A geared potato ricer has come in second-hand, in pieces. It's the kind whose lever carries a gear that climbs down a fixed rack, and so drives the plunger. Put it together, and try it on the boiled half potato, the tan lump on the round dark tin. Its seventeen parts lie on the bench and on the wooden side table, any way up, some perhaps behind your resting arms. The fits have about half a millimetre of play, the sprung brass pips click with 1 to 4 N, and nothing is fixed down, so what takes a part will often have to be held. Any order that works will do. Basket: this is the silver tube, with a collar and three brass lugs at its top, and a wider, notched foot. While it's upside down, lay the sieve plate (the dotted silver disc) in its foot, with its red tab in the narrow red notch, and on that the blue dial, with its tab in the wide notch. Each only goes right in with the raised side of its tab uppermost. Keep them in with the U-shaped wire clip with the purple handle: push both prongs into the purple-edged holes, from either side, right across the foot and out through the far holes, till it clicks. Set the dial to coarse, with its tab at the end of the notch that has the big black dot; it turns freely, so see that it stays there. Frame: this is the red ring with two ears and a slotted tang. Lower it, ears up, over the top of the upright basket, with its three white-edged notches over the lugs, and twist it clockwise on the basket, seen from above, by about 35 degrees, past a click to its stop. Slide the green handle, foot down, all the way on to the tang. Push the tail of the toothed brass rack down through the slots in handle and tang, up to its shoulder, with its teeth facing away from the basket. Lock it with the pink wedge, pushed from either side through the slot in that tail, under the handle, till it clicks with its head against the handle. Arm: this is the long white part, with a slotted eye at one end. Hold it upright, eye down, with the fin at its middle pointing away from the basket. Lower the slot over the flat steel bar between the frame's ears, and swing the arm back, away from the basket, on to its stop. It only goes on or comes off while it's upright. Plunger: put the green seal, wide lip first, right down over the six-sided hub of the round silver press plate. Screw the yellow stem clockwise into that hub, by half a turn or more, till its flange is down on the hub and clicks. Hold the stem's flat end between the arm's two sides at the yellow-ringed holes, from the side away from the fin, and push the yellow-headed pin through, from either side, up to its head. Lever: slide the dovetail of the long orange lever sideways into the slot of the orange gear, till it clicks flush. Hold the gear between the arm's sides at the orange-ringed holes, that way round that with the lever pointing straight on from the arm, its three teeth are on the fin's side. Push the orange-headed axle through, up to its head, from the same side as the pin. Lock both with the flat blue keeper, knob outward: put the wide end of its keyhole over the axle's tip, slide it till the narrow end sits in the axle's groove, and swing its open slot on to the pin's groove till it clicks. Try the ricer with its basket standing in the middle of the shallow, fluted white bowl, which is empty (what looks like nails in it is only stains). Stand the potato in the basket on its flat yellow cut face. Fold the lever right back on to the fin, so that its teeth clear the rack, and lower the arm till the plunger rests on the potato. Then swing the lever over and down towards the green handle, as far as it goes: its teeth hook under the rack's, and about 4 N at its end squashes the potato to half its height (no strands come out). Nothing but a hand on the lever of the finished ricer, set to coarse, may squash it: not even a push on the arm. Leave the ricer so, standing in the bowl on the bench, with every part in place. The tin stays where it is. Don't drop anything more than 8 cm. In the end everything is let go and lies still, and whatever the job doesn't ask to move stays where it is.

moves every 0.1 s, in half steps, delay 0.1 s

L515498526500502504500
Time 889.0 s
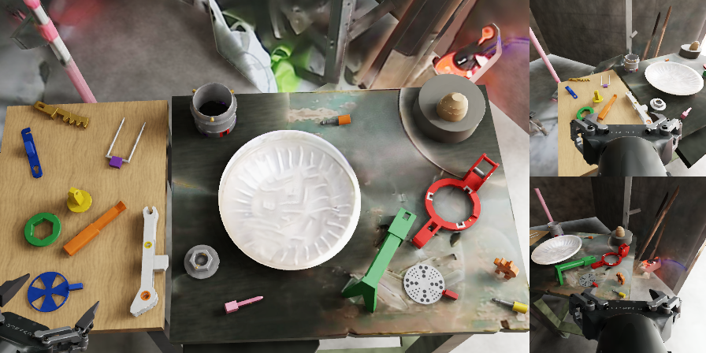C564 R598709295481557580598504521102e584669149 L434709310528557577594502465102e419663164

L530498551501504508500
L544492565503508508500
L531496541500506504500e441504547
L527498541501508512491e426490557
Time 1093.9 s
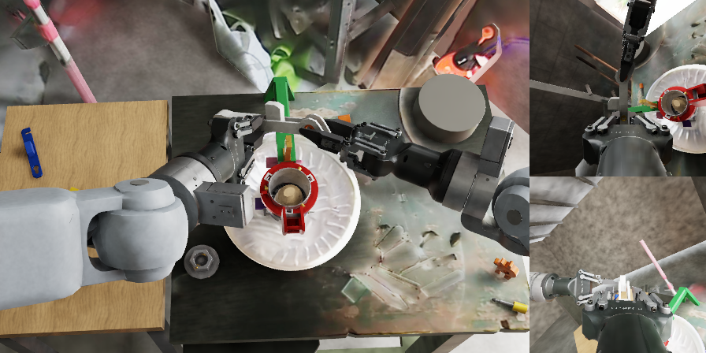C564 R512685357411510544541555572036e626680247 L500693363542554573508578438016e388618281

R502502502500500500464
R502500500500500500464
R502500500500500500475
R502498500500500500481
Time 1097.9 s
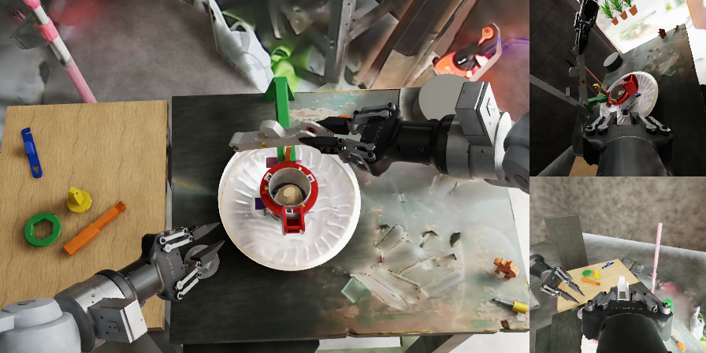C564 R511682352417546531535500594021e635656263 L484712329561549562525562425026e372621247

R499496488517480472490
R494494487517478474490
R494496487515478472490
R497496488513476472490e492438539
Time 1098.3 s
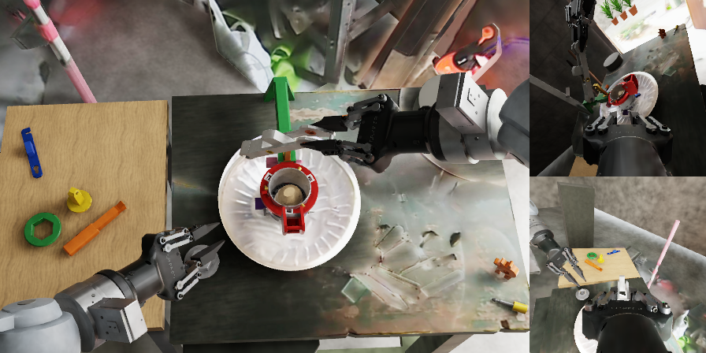C564 R511681350424559525519483597021e634646270 L484712329561549562525562425026e372621247

R497494490513476474490e492434539
R502496496515476474490
R499496492513474476490
R499496492513474476490
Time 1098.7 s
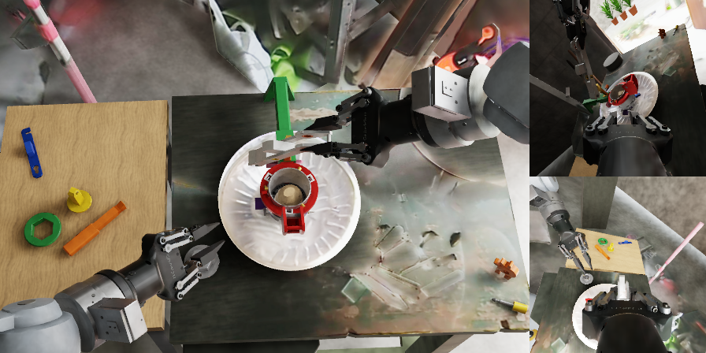C564 R510680347431570518497472596021e632635277 L484712329561549562525562425026e372621247

R499496492511472477490
R497494490511472477490
R499494494509472477490
R499496492509470477490
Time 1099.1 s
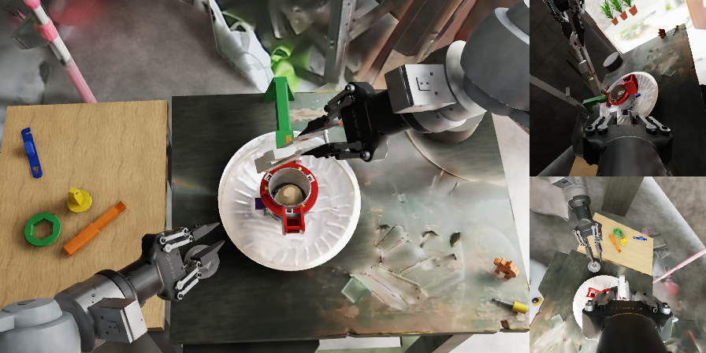C564 R510679345441580511473467590021e627627284 L484712329561549562525562425026e372621247

R500496496510470479490
R499496494508470479490
R501496494506470479490
R501496494506468481490
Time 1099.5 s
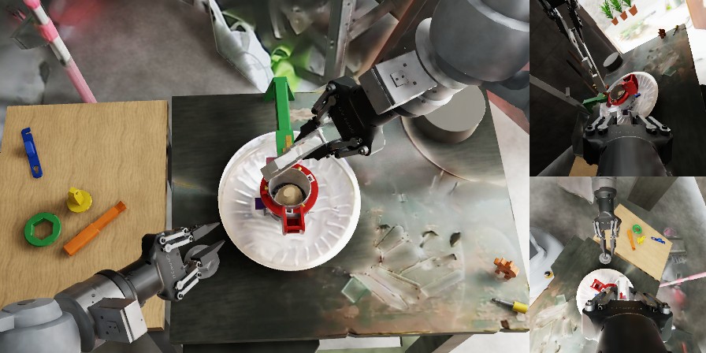C564 R510678343452587504448468579021e620619290 L484712329561549562525562425026e372621247

R501496494506468481490
R501496494504470481490e460448523
R499494494504468481490e456444521
R504496496504468481490
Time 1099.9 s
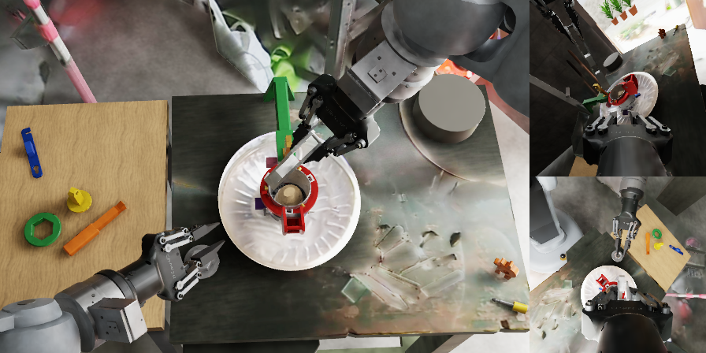C564 R510677340463593497427473563021e612611295 L484712329561549562525562425026e372621247

R501496494502466482490
R501496494500466482490e449450516
R502494496500468484490e449444512
R506494497500468484490
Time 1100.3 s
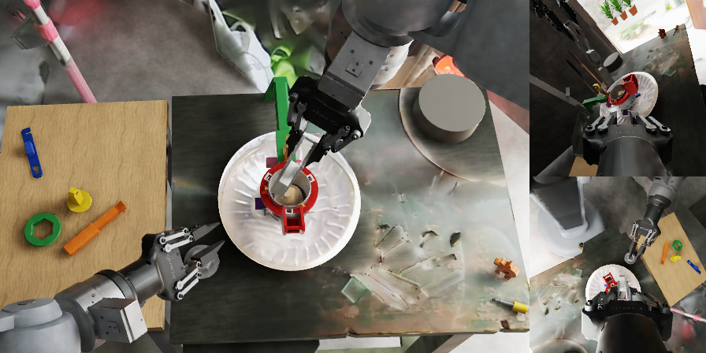C564 R509675338476597490411482542021e602603298 L484712329561549562525562425026e372621247

R504496496496466484490
R499496494496466486490e443464511
R500494496494466487490e438442503
R506492497496466486490
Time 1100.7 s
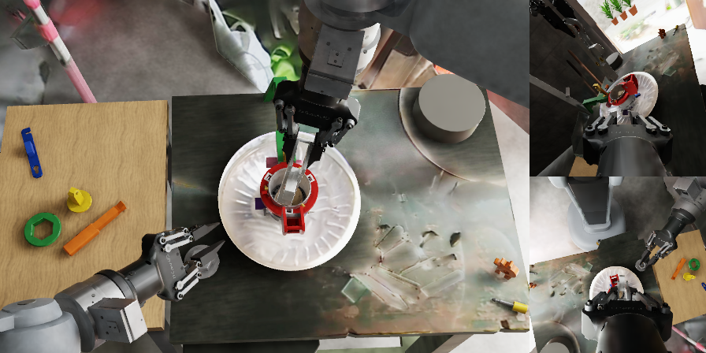C564 R509674335489598482402492518021e591595300 L484712329561549562525562425026e372621247

R506500499496468486490
R506506497494468487490e422438491
R506514503497482490490e443460493
R507516509501496494490
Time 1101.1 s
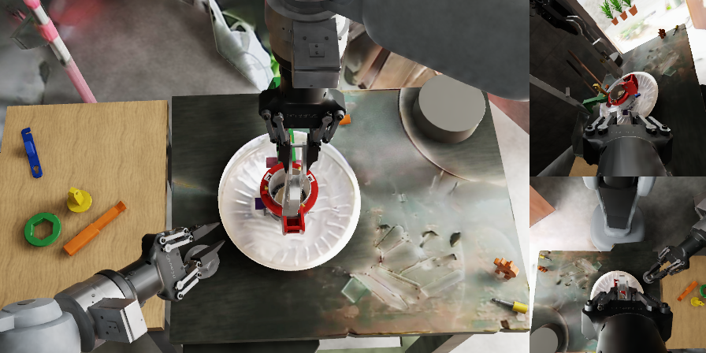C564 R509674334501597478400500497021e580586299 L484712329561549562525562425026e372621247

R507516505
R502514502
R502514502
R502516502
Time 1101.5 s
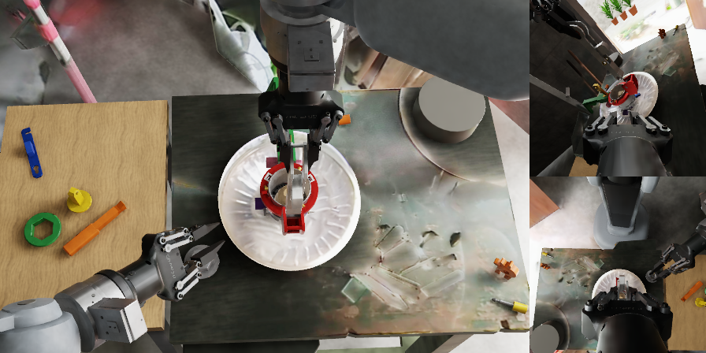C564 R510677335501598478400501498021e578585299 L484712329561549562525562425026e372621247

R502516500
R502512500
R502508500
R502504502
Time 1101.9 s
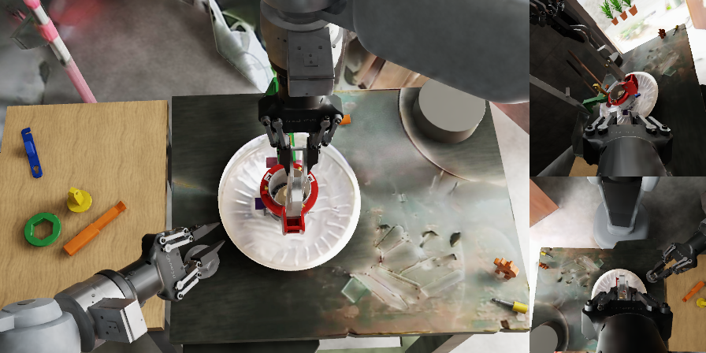C564 R510678335501598478400501497021e578586300 L484712329561549562525562425026e372621247

R502504502
R502504500
R502504500
R502502502
R502502502
R502504502
R502504502
R504502502
R504502502
R502502502
R502502502
R506504503498500500490
R509506507496500502490
R507510505
R505512505
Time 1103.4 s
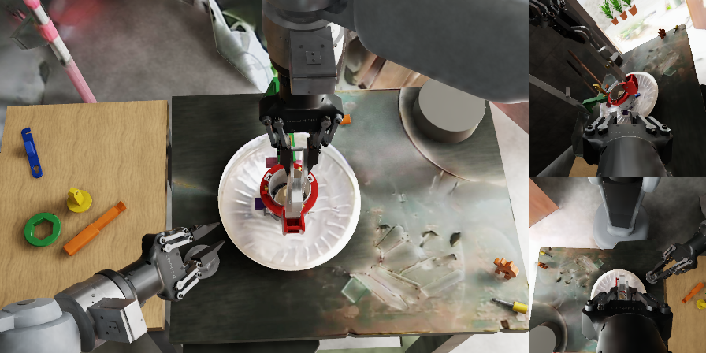C564 R510679335500597476400500497021e578587300 L484712329561549562525562425026e372621247

R502514502
R502514502
R502514502
R502514500
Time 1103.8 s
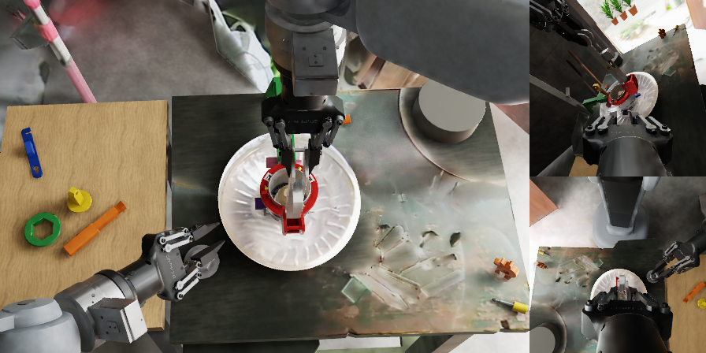C564 R510681336500597477400499497021e579588301 L484712329561549562525562425026e372621247

R502514500
R502514500
R502516500
R502516500
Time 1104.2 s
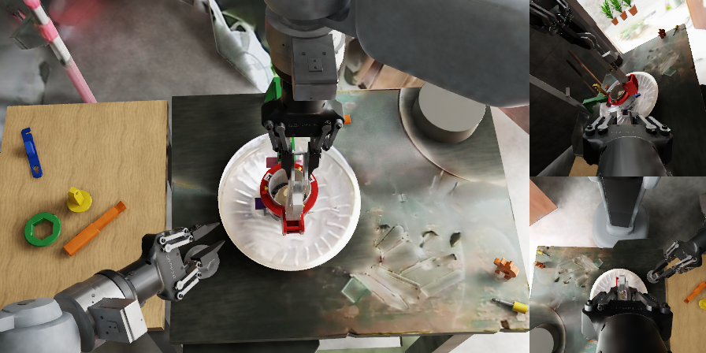C564 R510683336500597476400499497021e579589301 L484712329561549562525562425026e372621247

R502516502
R502514502
R502510500
R502506500
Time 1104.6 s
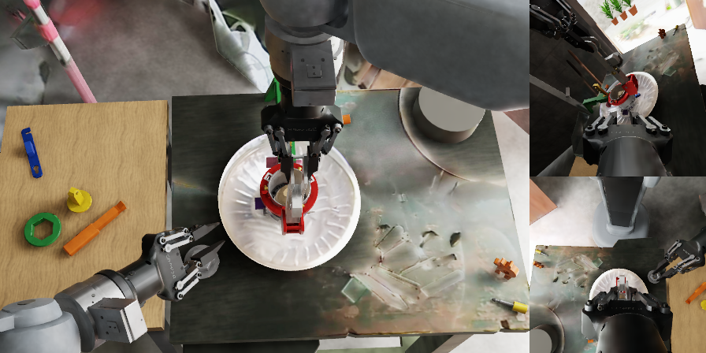C564 R510685336500597476400499497021e578590301 L484712329561549562525562425026e372621247

R502504502
R502504502
R502504500
R502502502
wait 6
R502504484514500500490
R502504468528500501490
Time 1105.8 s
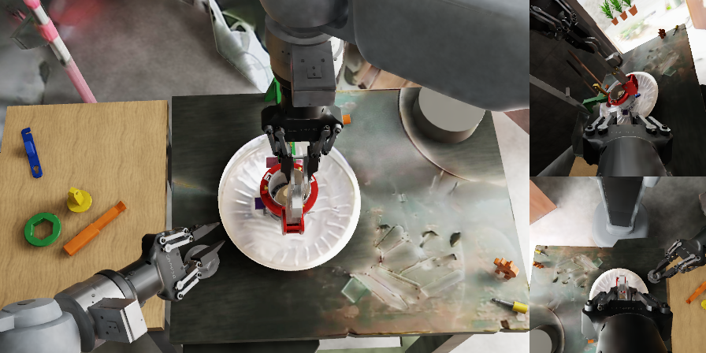C564 R510686336499598480400499498021e581588300 L484712329561549562525562425026e372621247

R505506455534498500490
R506508451534496500490
R507512453534496500490e544484481
R507514453532498500490e539496487
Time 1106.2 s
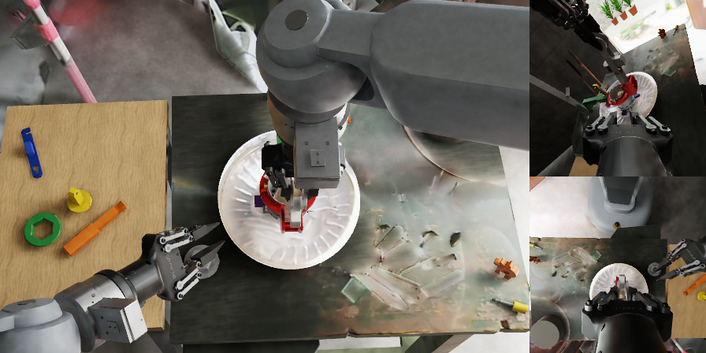C564 R510687329499600506400499498021e588581295 L484712329561549562525562425026e372621247

R502510466518498500490
R502510468516498500490
R501512472520500500490
R503514470518498500490e512514503
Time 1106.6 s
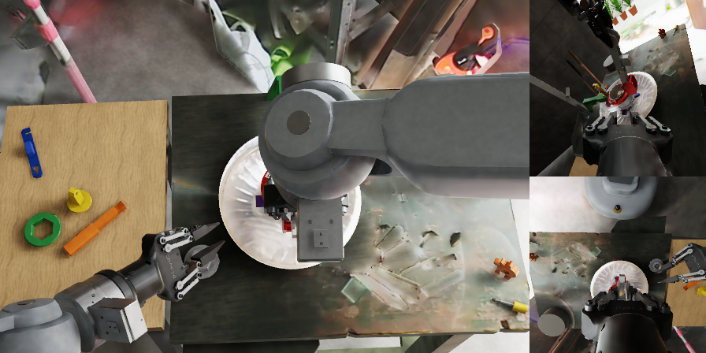C564 R510689324498598522400499499021e592581294 L484712329561549562525562425026e372621247

R503510477510496499490e515524508
R502508482508498501490
R500510482508500501490
R500510482508500501490
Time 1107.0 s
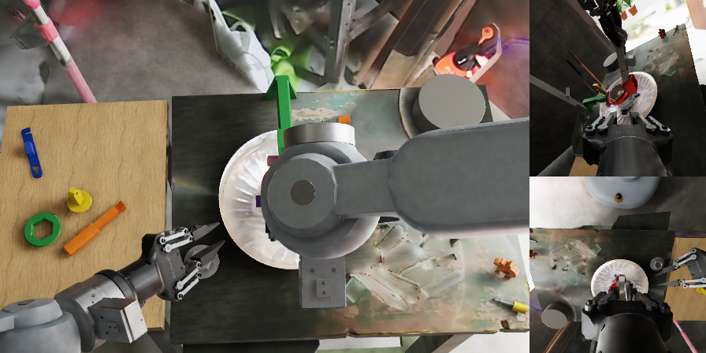C564 R511691321498595530400499498021e593582295 L484712329561549562525562425026e372621247

R500510482508498499490
R502510482510498499490e501514508
R502510482510498501490e501520510
R500508484
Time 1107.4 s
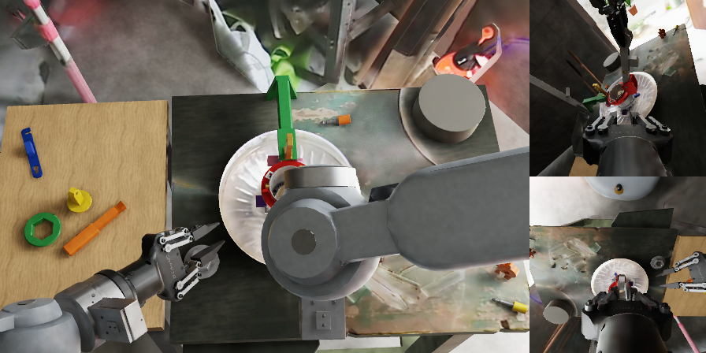C564 R511692319498593537400499498021e592583295 L484712329561549562525562425026e372621247

R501506488
R501504492
R501504492
R501504492
R499504492
R499504492
R499502494
R501502494
R499502494
R499504494
R499504494
R499502494
R499502494
R499502494500500500514 L480498502490488497510
R499502494500500500511 L462494502479476492510
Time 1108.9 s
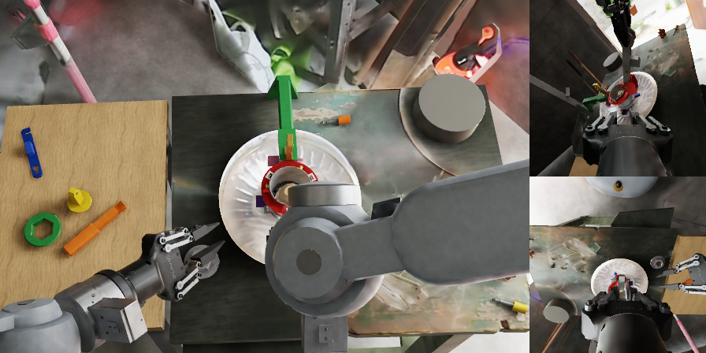C564 R511693319497592538400498498021e593584295 L483712329560551562528559424028e372621244

R501490490500500500509 L450488506479470490516
R501476490 L448488506481470490511
R498454484 L442492505481470490512
R498440480 L440494505483470490507
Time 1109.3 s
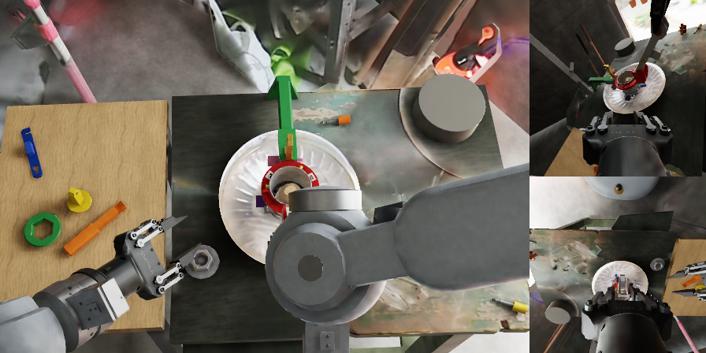C564 R511689315498593537400499498030e593582294 L472711330550558565548544424045e371621234

R497458490 L434498508483468490508
R498482500 L432502506483468490506
L430504506485468490513
L428508506485468490511
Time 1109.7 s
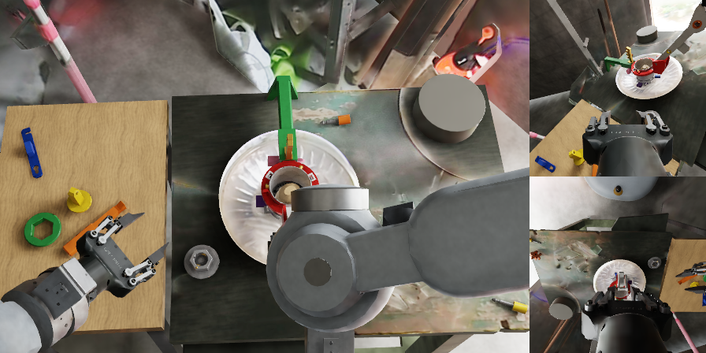C564 R511684314498593538400498498030e595580293 L458712331539563567568530433055e371622224

L453506508491480495507
L451508508493480495511
Re495486495 L438514505489472491509
Re495486495 L448512506493478495507
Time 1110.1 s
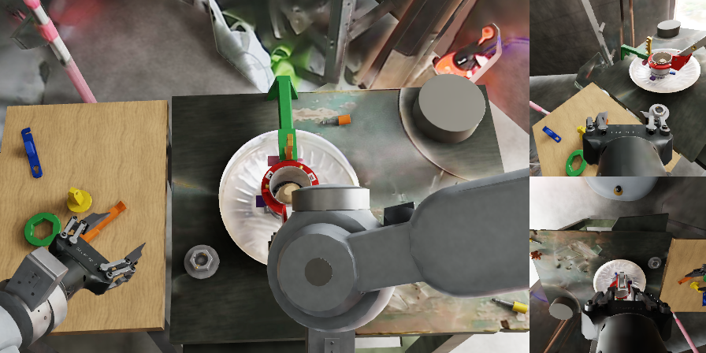C564 R511684314497593538400498498030e595579292 L447715332531566568580521444069e371623218

L451512508493478495505
L438518505491470491500
L450514504493478495500
L452518504493478495500
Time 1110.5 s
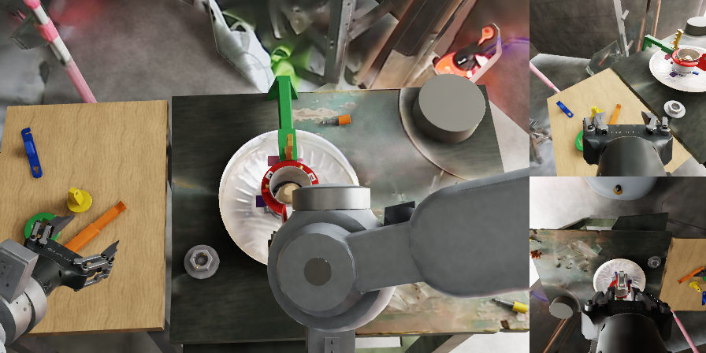C564 R511684314498592538400498498030e594578292 L437717333523568569589515456074e372624215

L440524505493470491500
L452518504495478495500
L454520503495478495500
L446524504493472491500
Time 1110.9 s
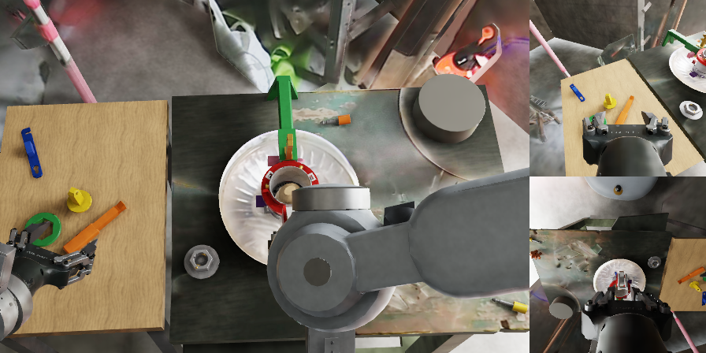C564 R511684314498592538400498498030e594578292 L428721334515570570596508472074e372625214

L458520503495480495500
L464516504497480494500
L466518502497478492500
L464520502497480494500
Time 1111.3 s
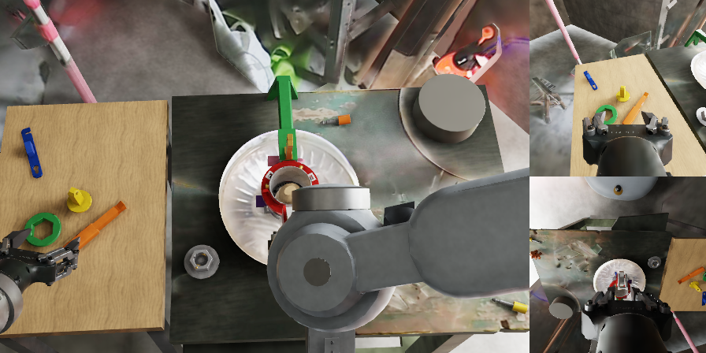C564 R511684314498592538400498498030e594578292 L420725334507572569599502488074e372626214

L476512503498486496500e497494512
L482510502500488496500e497494512
L484510502500488498500
L482514498498488498500
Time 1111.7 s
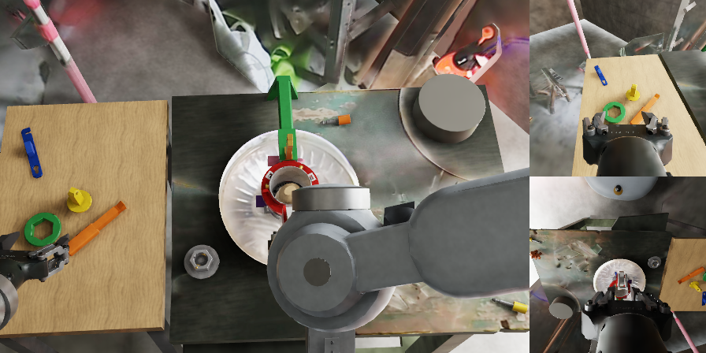C564 R511684314498592538400498498030e594578292 L415728335502573569600499497074e371625216

L488508501498492498500
L488506501500492498500
L490506501500492498500
L490508499500492496500
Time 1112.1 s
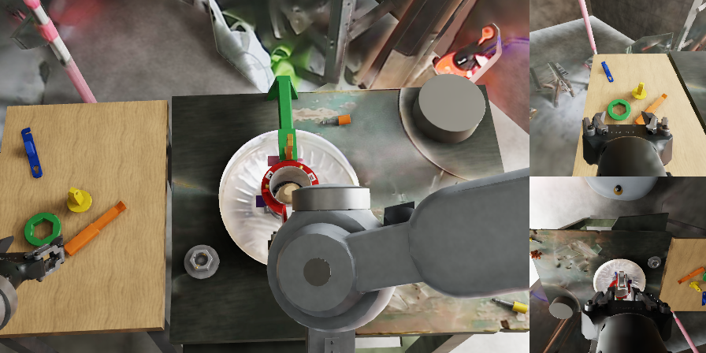C564 R511684314498592538400498498030e594578292 L413729334499573568600498503074e371625217

L490506501500492498500
L492504501
hold
hold
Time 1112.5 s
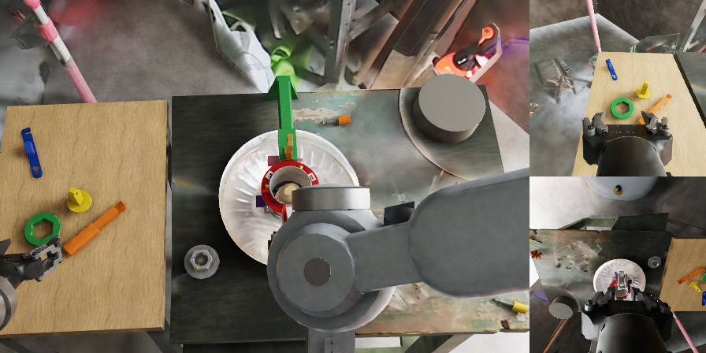C564 R511684314498592538400498498030e594578292 L412730335498573568600497507074e371625219

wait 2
L499514510
L498524518
L496522517498500500500
L495518513
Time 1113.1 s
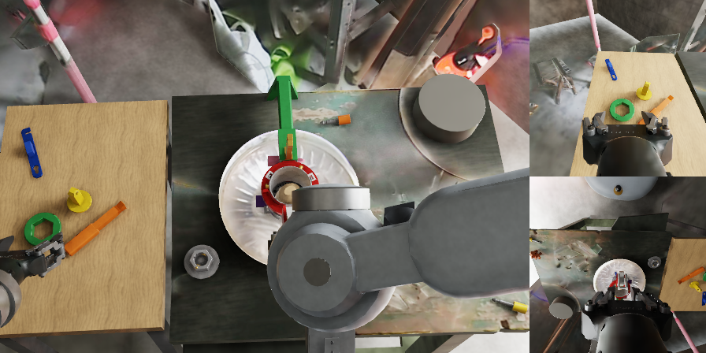C564 R511684314498592538400498498030e594578292 L412733337498574568600497507074e371624224

L498516514
L499516512
L499508506
L498506504
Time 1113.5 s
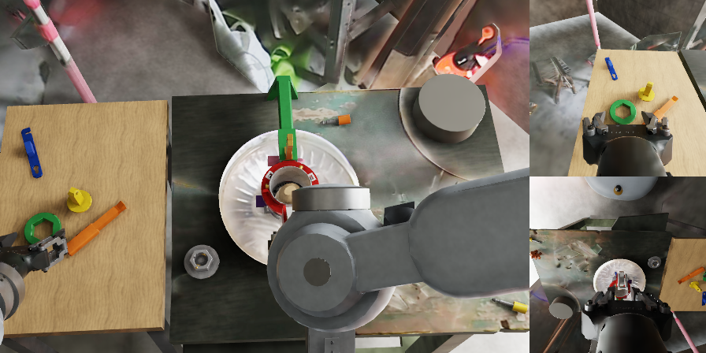C564 R511684314498592538400498498030e594578292 L412736340498574568600497507074e370623230

L499508506
L501510508
L501508506
L500508504
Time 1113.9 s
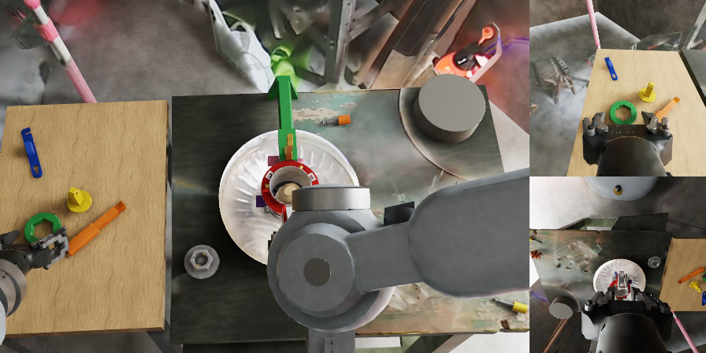C564 R511684314498592538400498498030e594578292 L412737341498574568600497507074e370622233

L498508504
L500506500
L500504498
L500502496498500500460
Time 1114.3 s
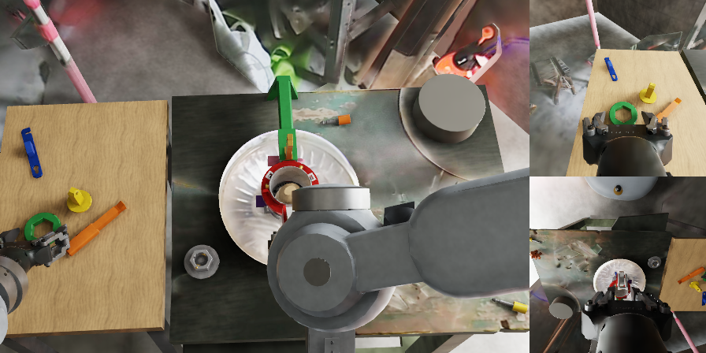C564 R511684314498592538400498498030e594578292 L411738342498574568600497507074e371622235

L500502498498500500460
L500500498500500500460
L500500498500500500460
L500500498500500500460
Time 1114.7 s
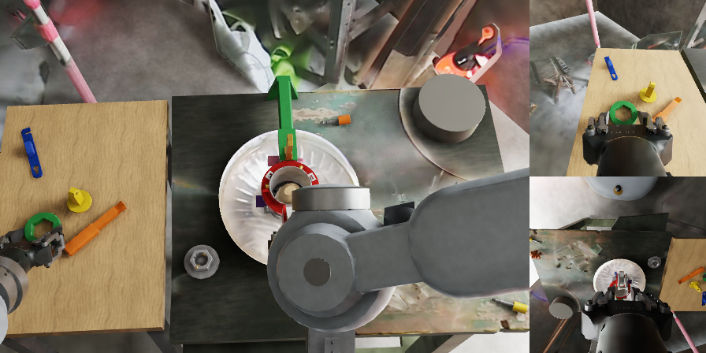C564 R511684314498592538400498498030e594578292 L411738342498574567600497507058e371622235

L502502498500500498460
hold
hold
hold
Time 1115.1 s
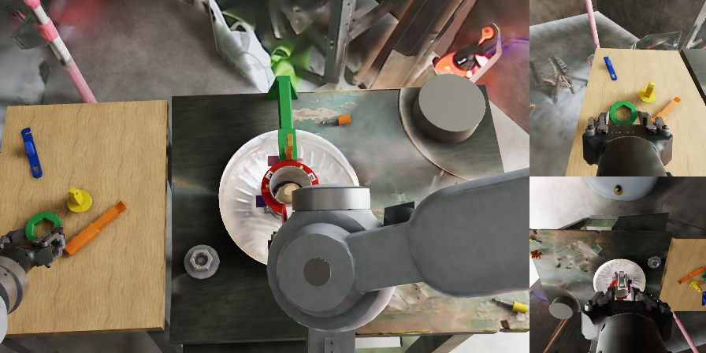C564 R511684314498592538400498498030e596579291 L412738342498574567600496507058e370622234

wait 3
R488492503496504515507 L500476500
R477482509493510529507 L500454500
R473476513492512535505 L513430505509498491490
R471478513490512535500 L525424503518496482490
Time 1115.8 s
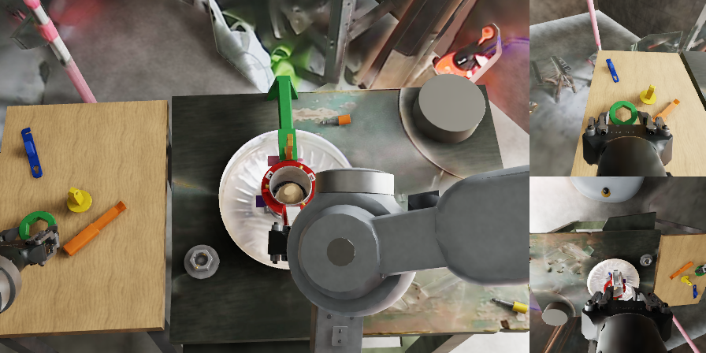C564 R507681316485592535402483503036e602582290 L411731341499573568600494508058e371625226

R483486510493508523500e548540494 L520448500514498484490
R479484512493508525508e544544495 L526448499516496482490
R469480514490510531508 L532438498521494475490
R466478520486514536512 L540430493525494469490
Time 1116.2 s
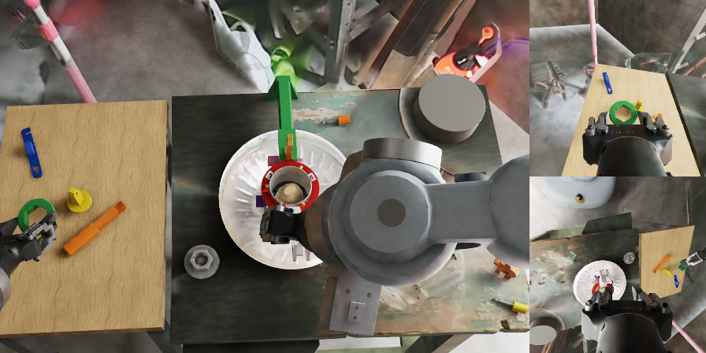C564 R502678317468590530407464510042e612590289 L416720340506563577597478510058e373628211

R464480522484512534508 L540430493523496469490
R480488516490508521505 L526454497514498482490
R480488516490508521500 L528454497514498482490
R468484518485510528500 L536440496519498474490
